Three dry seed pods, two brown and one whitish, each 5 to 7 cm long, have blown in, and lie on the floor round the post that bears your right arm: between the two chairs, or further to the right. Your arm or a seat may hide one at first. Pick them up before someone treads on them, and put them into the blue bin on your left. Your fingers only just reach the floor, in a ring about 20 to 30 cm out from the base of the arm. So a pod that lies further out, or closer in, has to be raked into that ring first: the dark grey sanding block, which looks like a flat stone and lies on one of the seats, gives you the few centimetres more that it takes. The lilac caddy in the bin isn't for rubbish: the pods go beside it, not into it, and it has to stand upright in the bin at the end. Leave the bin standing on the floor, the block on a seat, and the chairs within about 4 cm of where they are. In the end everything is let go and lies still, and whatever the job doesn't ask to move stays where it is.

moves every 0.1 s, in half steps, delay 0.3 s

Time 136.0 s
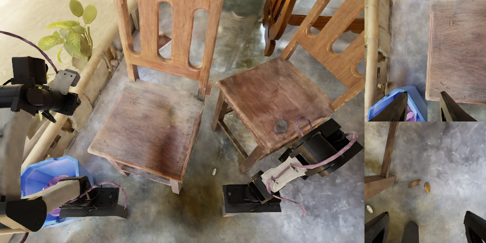C562 R622733318527594521572494431072 L411648350505583555596511474030

R513580485494496508500
R511582485496494508500
R509584484496494506500
R507586484496494506500
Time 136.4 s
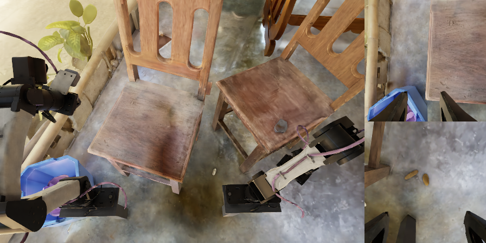C562 R623748315519597515573496432072 L411648350505583555596511474030

R501586484496492508500
R501586484496492508500
R499586482496492508500
R493588482495494510500
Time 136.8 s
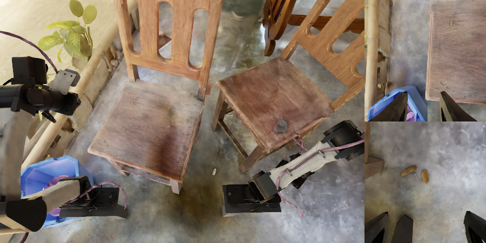C562 R623760313515598512575497434072 L411648350505583555596511474030

R489590479495494512500
R485592477495494514500
R481592475495492514500
R477592475495492516500
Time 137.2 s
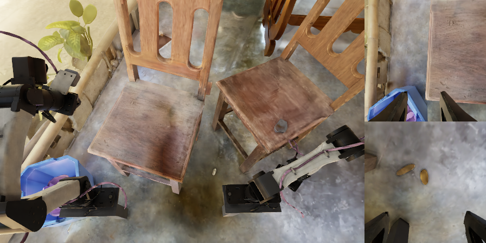C562 R625774312512599510577497436072 L411648350505583555596511474030

R473592474495492518500
R471592474495492518500
R468592472495494520500
R460592470493494522500
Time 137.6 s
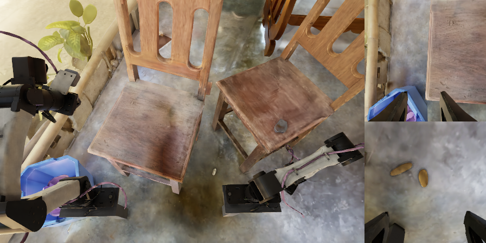C562 R626790310508599508579498439072 L411648350505583555596511474030

R454592467493494524500
R452592467493492526500
R452564471495494524500
R450558471495494524500
